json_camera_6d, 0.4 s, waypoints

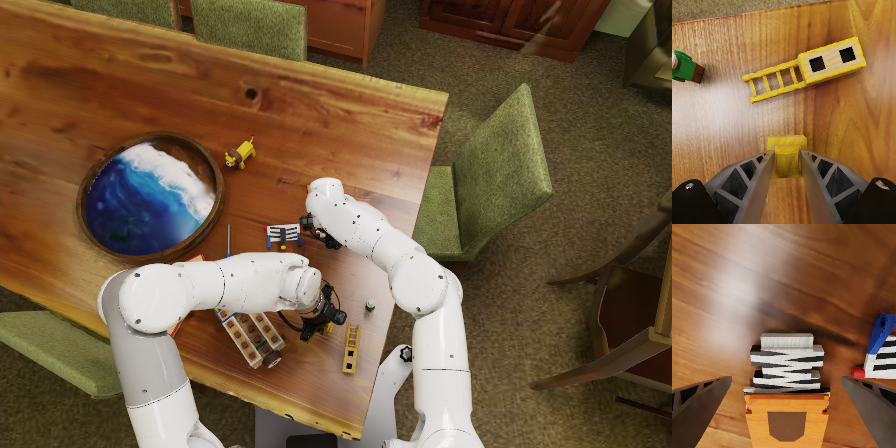R -22 3 1338, -2 17 99, -99 12 -4, 81. L -27 256 1210, 23 49 84, -41 83 -37, 19. Camera 1285, -1 -41 -91
{"right": {"position": [-0.022, 0.003, 1.338], "rotation": [0.122, 0.979, -0.163, -0.992, 0.117, -0.042], "gripper": 0.081}, "left": {"position": [-0.027, 0.256, 1.210], "rotation": [0.884, 0.258, -0.390, -0.407, 0.834, -0.372], "gripper": 0.019}}

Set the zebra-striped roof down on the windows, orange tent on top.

{"right": {"position": [-0.023, 0.003, 1.338], "rotation": [0.122, 0.979, -0.163, -0.992, 0.117, -0.042], "gripper": 0.081}, "left": {"position": [-0.129, 0.177, 1.158], "rotation": [0.972, -0.142, -0.187, 0.055, 0.911, -0.409], "gripper": 0.005}}
